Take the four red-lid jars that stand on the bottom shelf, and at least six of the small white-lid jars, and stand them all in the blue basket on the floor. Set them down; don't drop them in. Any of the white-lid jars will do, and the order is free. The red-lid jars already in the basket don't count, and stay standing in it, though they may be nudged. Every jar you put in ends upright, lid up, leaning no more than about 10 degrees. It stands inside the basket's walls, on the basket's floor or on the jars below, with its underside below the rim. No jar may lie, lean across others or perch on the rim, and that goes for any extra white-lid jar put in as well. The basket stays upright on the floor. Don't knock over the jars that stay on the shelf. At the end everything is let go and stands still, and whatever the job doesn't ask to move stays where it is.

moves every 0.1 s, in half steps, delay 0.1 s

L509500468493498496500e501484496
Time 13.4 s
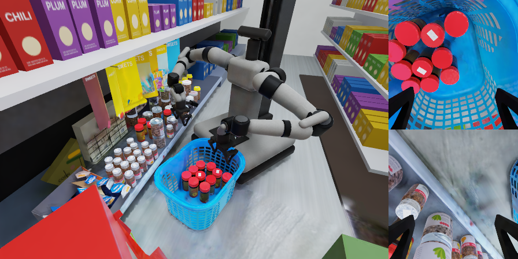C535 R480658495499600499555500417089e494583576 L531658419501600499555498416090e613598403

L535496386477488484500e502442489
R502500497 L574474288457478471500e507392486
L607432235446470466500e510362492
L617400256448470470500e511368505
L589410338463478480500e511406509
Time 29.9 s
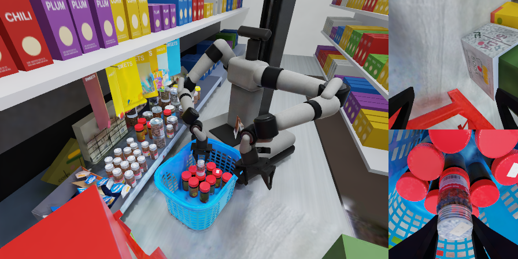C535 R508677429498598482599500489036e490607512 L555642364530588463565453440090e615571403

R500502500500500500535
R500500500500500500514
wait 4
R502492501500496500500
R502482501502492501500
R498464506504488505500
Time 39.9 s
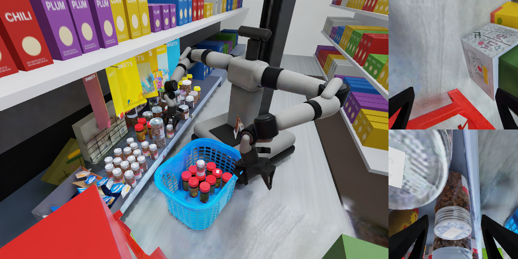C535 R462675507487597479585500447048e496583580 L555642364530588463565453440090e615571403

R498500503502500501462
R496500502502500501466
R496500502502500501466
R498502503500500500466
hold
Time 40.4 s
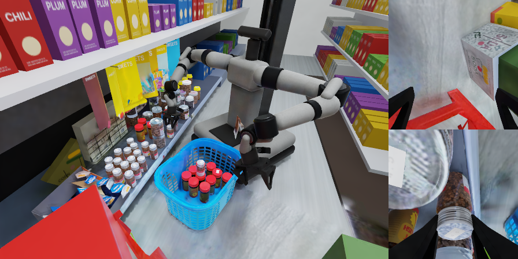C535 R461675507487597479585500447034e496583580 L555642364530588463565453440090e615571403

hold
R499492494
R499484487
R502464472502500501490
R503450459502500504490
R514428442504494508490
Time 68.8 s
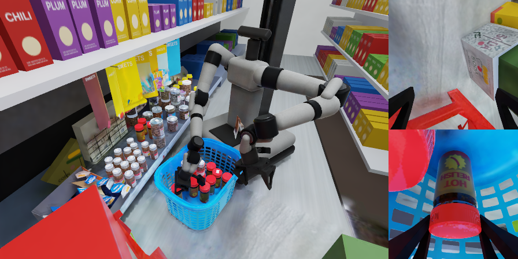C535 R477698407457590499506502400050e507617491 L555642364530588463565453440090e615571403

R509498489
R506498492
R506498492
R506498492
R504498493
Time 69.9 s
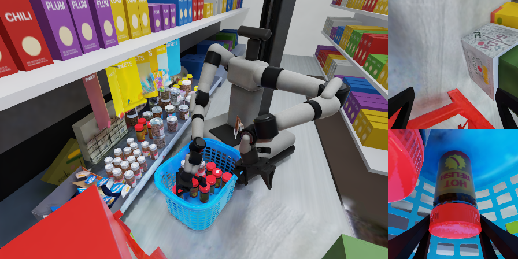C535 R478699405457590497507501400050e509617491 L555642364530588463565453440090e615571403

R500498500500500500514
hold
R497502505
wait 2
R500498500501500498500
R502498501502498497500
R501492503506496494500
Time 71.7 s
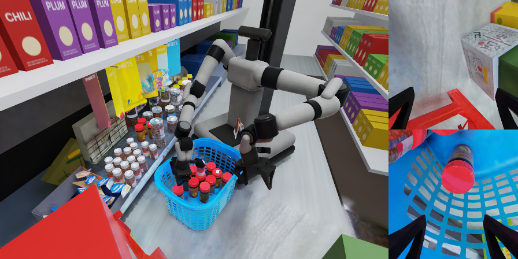C535 R478676404474597503540513409063e502602488 L555642364530588463565453440090e615571403

R479400503506466499500
R476402508505466503500
R474406509503466502500
R476442511503480502500e494454501
R488474504e498474499
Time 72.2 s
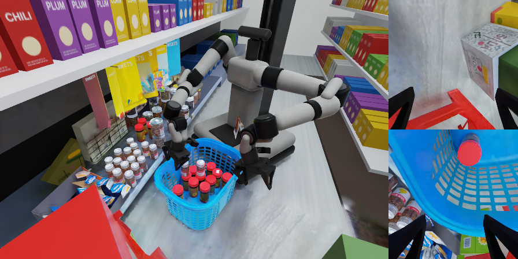C535 R474653404474596499564517425063e498588487 L555642364530588463565453440090e615571403

R499502504
R503508507
R501506506
R502504504
R502504504
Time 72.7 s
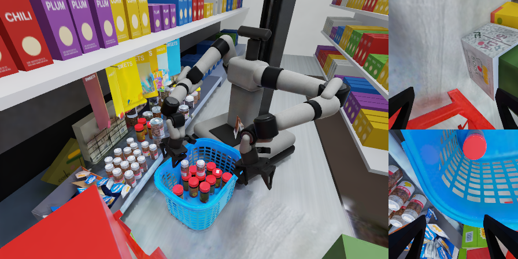C535 R472651404473596499564517425063e498585487 L555642364530588463565453440090e615571403

R503502502
R503502502
R503502502
hold
hold
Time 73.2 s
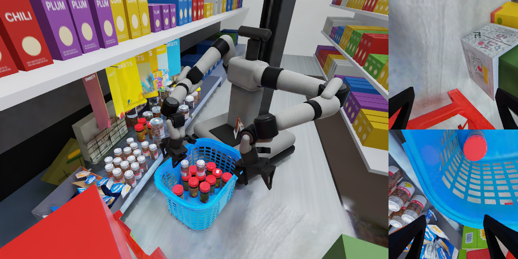C535 R472651405473596499565518426063e498585487 L555642364530588463565453440090e615571403

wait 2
R494504506498504499500e492506509
R477508516494516494500e481514526
R450516536491532492500e465522549
R415528566491546489500e451528573
R402536593492556487500e445534593
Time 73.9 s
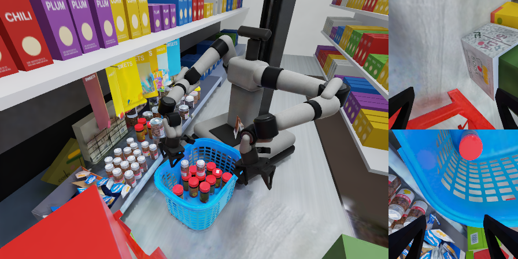C535 R469653407480598496556508417063e494588493 L555642364530588463565453440090e615571403

R401540612493562486500e447534609
R406540630497564483500e455530619
R419542643499564483500e464524623
R434538646504562483500e474518622
R451534643507556486500e483508612
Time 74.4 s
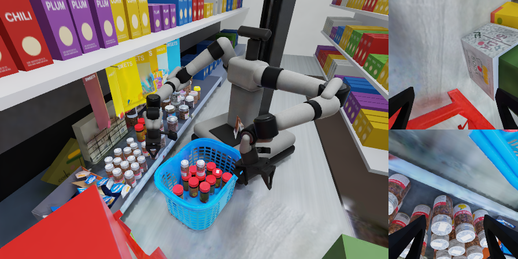C535 R449661434493600497507497400063e484595518 L555642364530588463565453440090e615571403

R470528624506548487500e492502595
R482518599507536490500e498498575
R491512564504522493500e501498546
R496504531504510498500e501498520
R500498507
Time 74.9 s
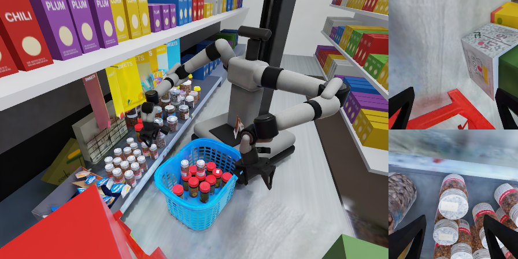C535 R442667457502600501475502403063e482596536 L555642364530588463565453440090e615571403

hold
hold
hold
hold
R502518501500504500500e503508499
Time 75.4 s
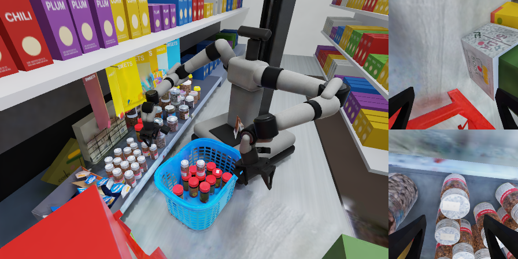C535 R443666458502600501475501403063e482596537 L555642364530588463565453440090e615571403

R501554498498510503500e507528497
R503568499498512503500e508536496
R508550503e507524497
R499516502
R489496495
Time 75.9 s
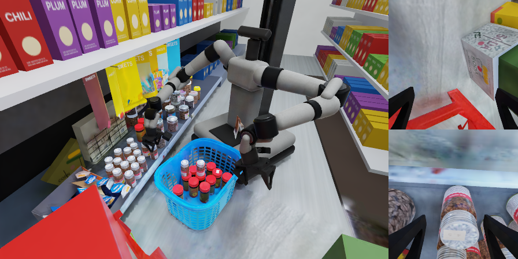C535 R445676458503600501470502405063e483601537 L555642364530588463565453440090e615571403

R488496497
R491496496
R489496498
R489496498
R489498498
R489496498
R489496498
R491498499
R491496499
R489496498
R491498499
R491498499498500503460
R489496498498500503460
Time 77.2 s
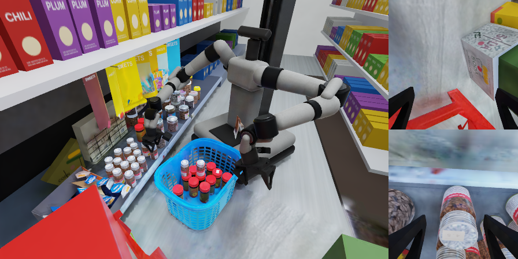C535 R445676458502600501470501405057e483601536 L555642364530588463565453440090e615571403

R490498501499500502460
R491496499499500502466
R490498501499500502466
R491496499499500502466
R493496500
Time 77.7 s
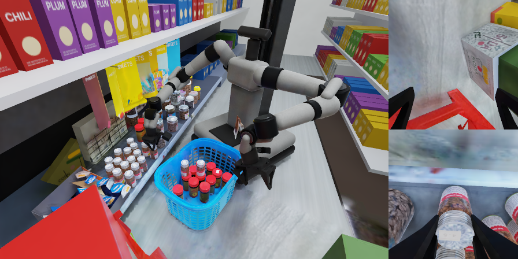C535 R444676458502600500469501405034e483600536 L555642364530588463565453440090e615571403

R493498500
R497488493498496503490
R502480489498494503490
R513458477497486505490
R521442468495480504490
R539424463495472504490
R548414464496468507490e491442499
R554406466497464508490e493432500
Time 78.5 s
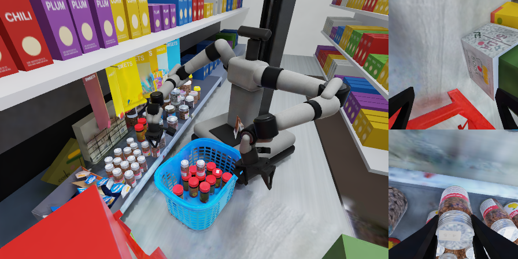C535 R451664450500600497484497401034e482596536 L555642364530588463565453440090e615571403

R553400468497464512490
R553400475497464512490
R560410485499462512490
R535452497500478507490e501452503
R509482501499492504490e502468501
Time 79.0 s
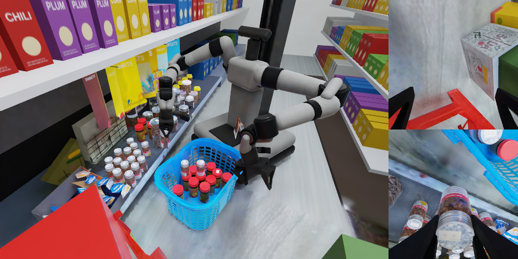C535 R466642443494600494515495401034e481583537 L555642364530588463565453440090e615571403

R491498503
R488500504
R492498502
R492498502
R493498500
R493498500
R493498500
R494498498
R494498498
R493498500
R494498498
R493498500
R555500482502478497490e500504486
R688502459506428492490e502514451
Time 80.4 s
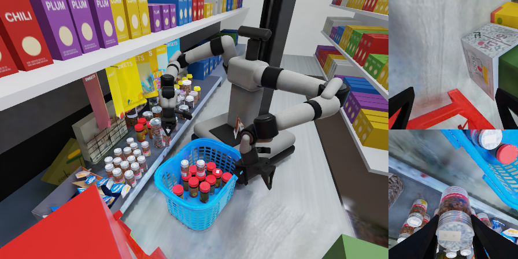C535 R468642444493600495518496402034e481580536 L555642364530588463565453440090e615571403

R798498460508384488490e506522422
R718490472502416489490e507516440
R617484494498452496490e506506463
R522494503499484504490e501498491
R513496502499490502490
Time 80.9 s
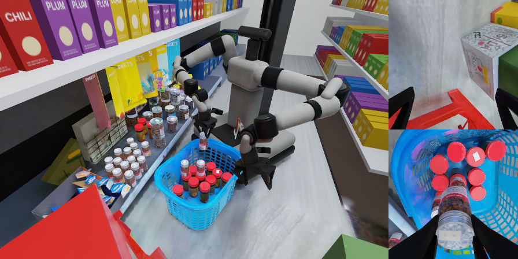C535 R512642439503600498570496428034e482583525 L555642364530588463565453440090e615571403

hold
R496498499
R497498498
R497498498
hold
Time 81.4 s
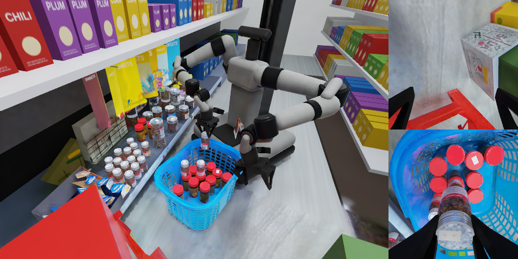C535 R514642440503600498571496430034e482584525 L555642364530588463565453440090e615571403

hold
R497516501501498503490e501508498
R502560504501494503490e503536495
R516614508503490502490e510572492
R537654520507488497490e517598492
R554652524505486496490e525600495
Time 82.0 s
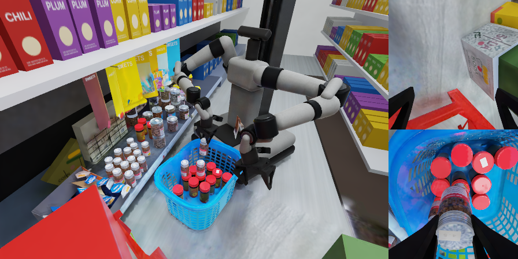C535 R514656441499600500575501434034e483591524 L555642364530588463565453440090e615571403

R558626522502484497490e526584498
R545580516501488496490e520556499
R524532504498496496490e510526499
R506504494
R500500493
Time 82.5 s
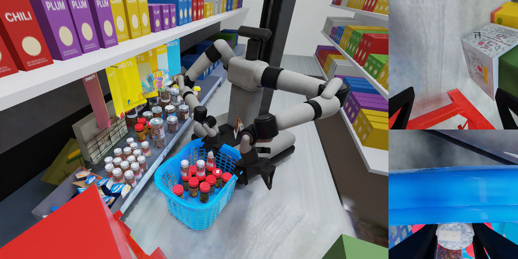C535 R523679446500600502581501441034e488607524 L555642364530588463565453440090e615571403

R501500496
R501500496
R501500496
R501500496
R501500496
R501500496
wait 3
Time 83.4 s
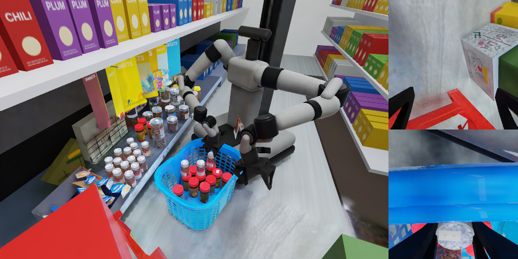C535 R523679446500600502581501441034e488607524 L555642364530588463565453440090e615571403

R499500497500500500519
R501498498500500500519
R501498498500500500518
hold
hold
hold
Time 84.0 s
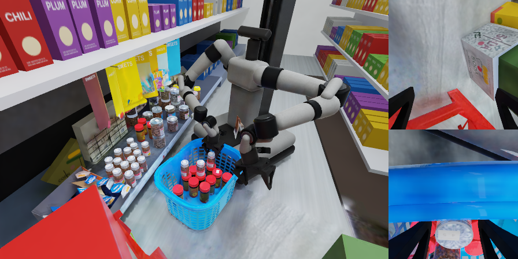C535 R523678445500600501581500441051e488606523 L555642364530588463565453440090e615571403

hold
R495496497500502500500
R491490492499506497500
R479478481498512496500
R469470477498516496500e488462492
R453456469498522496500e485450490
R446444462495526497500
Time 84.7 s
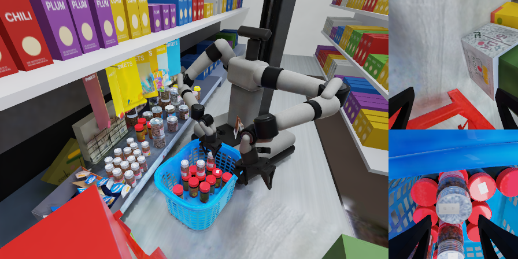C535 R519673440503600499575497434051e486603523 L555642364530588463565453440090e615571403

R448438458494528494500
R451436462494526494500
R451436465494526494500e489456498
R453436469493526493500e489452498
R466460482495516497500
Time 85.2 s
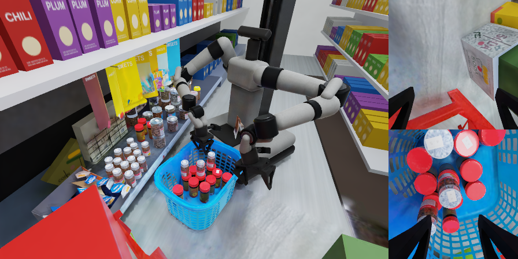C535 R508657429508599491558488419051e484595521 L555642364530588463565453440090e615571403

R483488496
R500508507
R502510508
R503508507
R503508507
R503508507
R502508508
R502508508
R501506506
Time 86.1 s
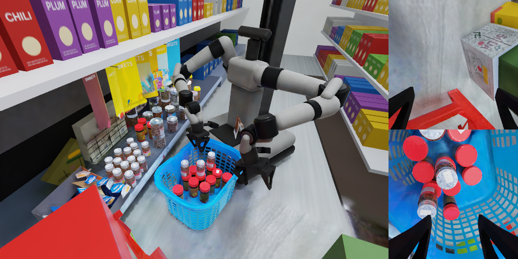C535 R504652427507599488554486417051e483591521 L555642364530588463565453440090e615571403

R501506506
R501506506
R501506506
R501506506
R501504506
R501502503
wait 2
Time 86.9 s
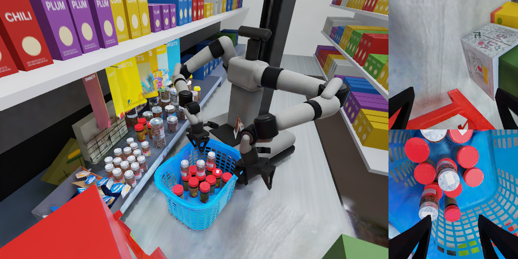C535 R504653428508599489554486417051e483592522 L555642364530588463565453440090e615571403

hold
R467504499500514500500e498504506
R375516508503550502500e496512524
R257534540509596504500e493520546
R181550604517626507500e491522564
R298542594517580504500e494516544
R331546623516574501500e498516542
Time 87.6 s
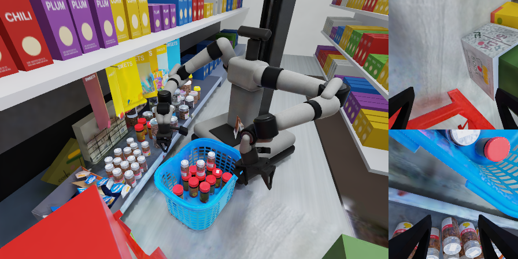C535 R459659438499600492493492401051e482595529 L555642364530588463565453440090e615571403

R342538633513580499500e501518539
R346530638513574502500e499512538
R424518589512534503500e501502524
R497506512
R514496483
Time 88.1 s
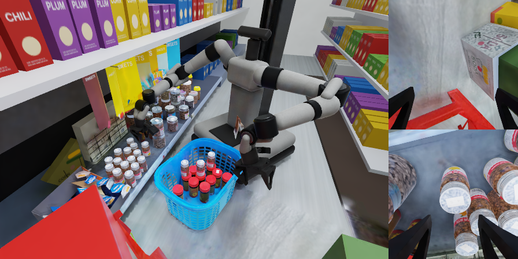C535 R429667464498600502446501416051e482597538 L555642364530588463565453440090e615571403

R504494491
R502494497
R502494497
R502494497
R501496498
R501496498
hold
R499496497
R499496497
R498496499
R498496499
R498496499
R498496499
R498496499
R498516499e502508497
R501550503501502503500e506524494
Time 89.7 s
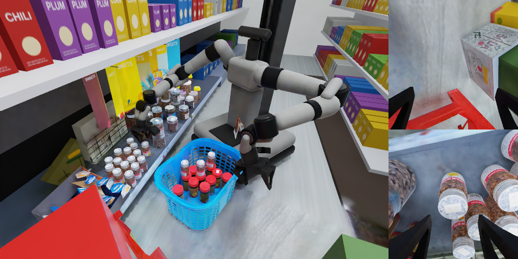C535 R431667463498600502448501415051e482598537 L555642364530588463565453440090e615571403

R505564503e507530493
R507550507e507522497
R503520502
R496500495
R496498495
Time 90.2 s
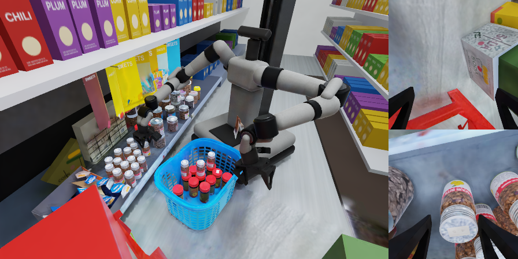C535 R432675464498600503447502415051e483602536 L555642364530588463565453440090e615571403

R495498497
R495500497
R495500497
R495500497
R494500498
R494500498
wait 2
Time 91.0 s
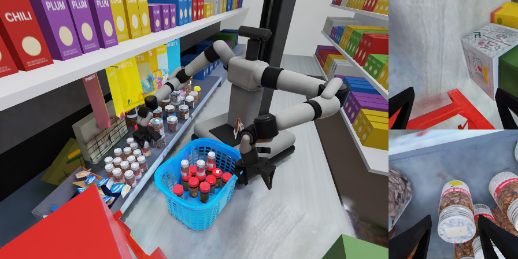C535 R432675464497600503447501415051e483602536 L555642364530588463565453440090e615571403

hold
hold
hold
R500500500499500502460
R500500500499500502460
R501500503500500500461
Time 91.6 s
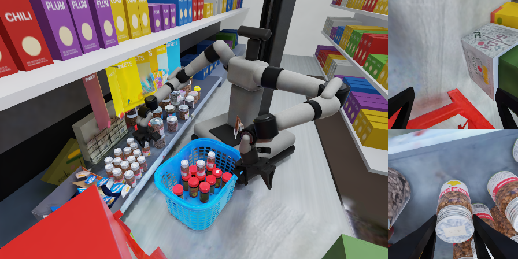C535 R431675463497600502447500415036e483602536 L555642364530588463565453440090e615571403

R502500501500500500466
R503500499500500500466
R503500499500500500466
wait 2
R503490495500496500490
R507484490498494499490
R516466477497488498490
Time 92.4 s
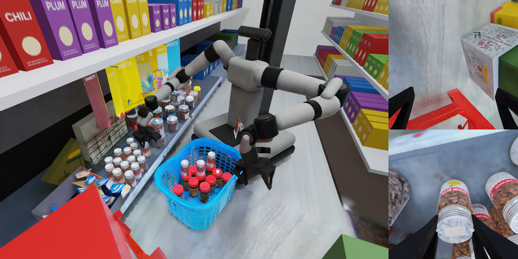C535 R432675462496600502448499415034e483601536 L555642364530588463565453440090e615571403

R525452466496480495490
R535430458496472495490e491454492
R543418454496468495490e491446489
R547406452495466497490
R548408457497466498490
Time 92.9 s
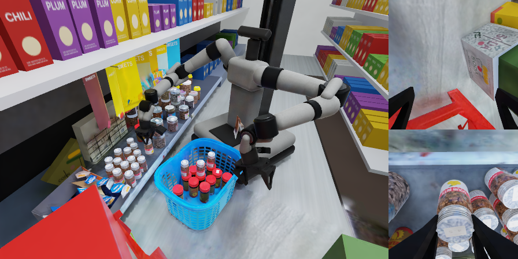C535 R439661453499600498466498406034e481594534 L555642364530588463565453440090e615571403

R552416465499464497490
R552418472499464497490e497438491
R531448482498478499490e500450493
R507474493499492502490
R497502505
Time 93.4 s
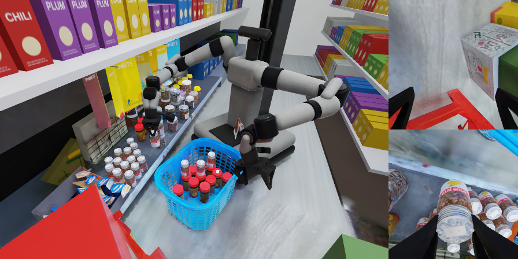C535 R450643445501600496491496400034e481583532 L555642364530588463565453440090e615571403

R498506506
R498504506
R498504506
R499502504
R498502503
R498502503
hold
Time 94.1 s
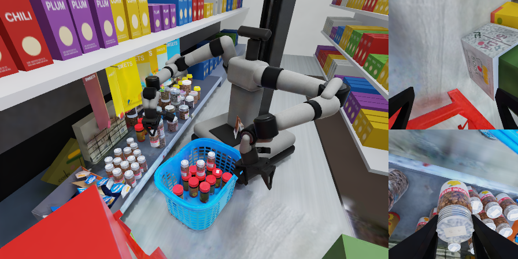C535 R449643445501600497491497400034e481583532 L555642364530588463565453440090e615571403

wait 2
R532500481498486499490e501500491
R618492432494448501490e503502466
R727482387491400503490e508502433
R685478402490422501490e508502441
R712468423487414501490e513498434
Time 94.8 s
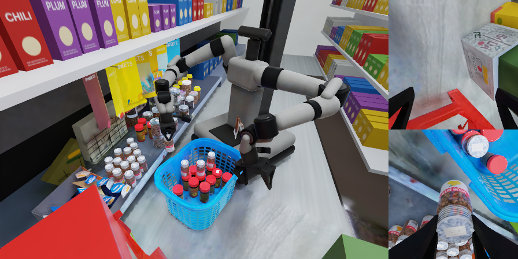C535 R475643434503600495531494405034e482584526 L555642364530588463565453440090e615571403

R736472463489396505490e518492433
R785474480488380504490e524494420
R707472492488416499490e520496437
R568484499495468504490e508494477
hold
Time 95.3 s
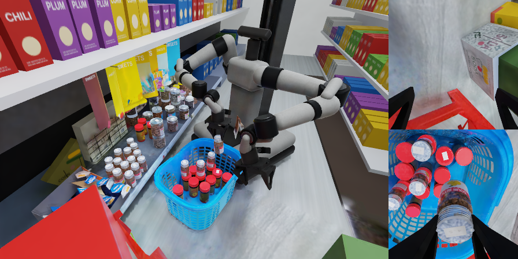C535 R527638427508599490587489453034e486583511 L555642364530588463565453440090e615571403

R496500499
hold
hold
R496510499e501506498
R494540498499494504490e503526495
R496580499501490506490e508552491
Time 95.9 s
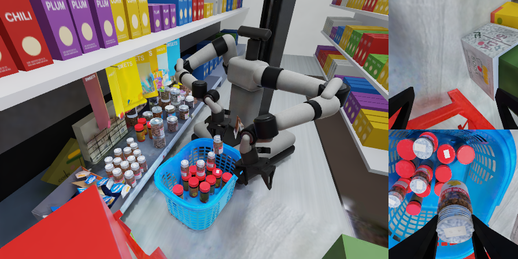C535 R525639427506599490588490454034e486585511 L555642364530588463565453440090e615571403

R504616505504486505490e513574487
R518630512505482503490e522584486
R525628517507480504490e526584486
R531616518507480504490e529576488
R535590516504484501490e527562489
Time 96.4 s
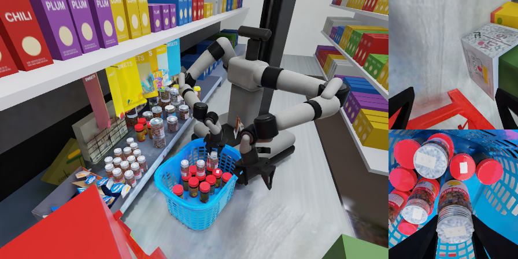C535 R524668430498600495594500465034e489600509 L555642364530588463565453440090e615571403

R528554509503490499490e519538493
R515520503e509516497
R509502497
R504500498
R504500498
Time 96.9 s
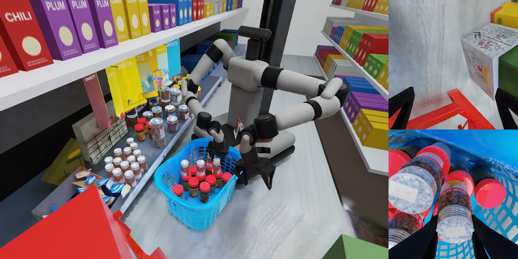C535 R528678432498600497596501471034e493608507 L555642364530588463565453440090e615571403

R504500498
R504500498
R504498498
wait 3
R501500498500498500518
R501500498500498500518
R500500500500500500517
hold
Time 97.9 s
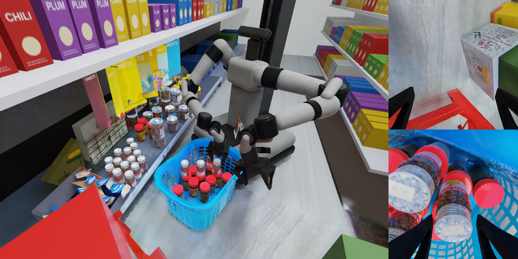C535 R529678432498600497596501472049e493608507 L555642364530588463565453440090e615571403

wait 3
R498498496500504500500
R498496492499506502500
R494490484499510502500
R490484479498512503500e496476488
R489476469496518502500e496468485
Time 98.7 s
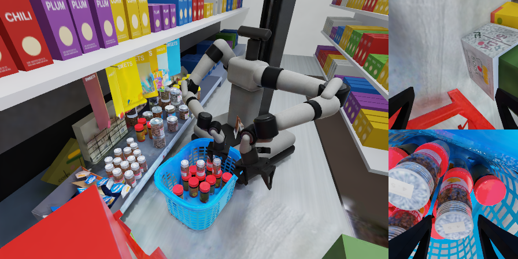C535 R528677430497600496595502468050e493607507 L555642364530588463565453440090e615571403

R486470464496520502500
R486466460496524502500
R481462456495528504500
R475450447493534507500e498462477
R474446445493536507500e499452476
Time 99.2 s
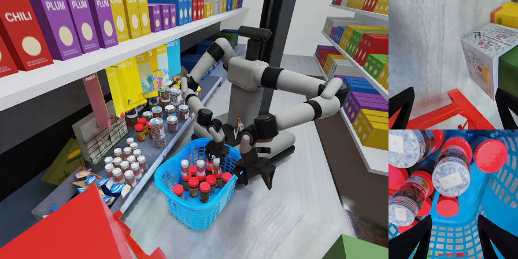C535 R523670421493600493586503449050e493602503 L555642364530588463565453440090e615571403

R472442445493536507500
R476444450494538506500
R473442453492540504500e504458479
R475440455491538506500e505446474
R476440457492536509500
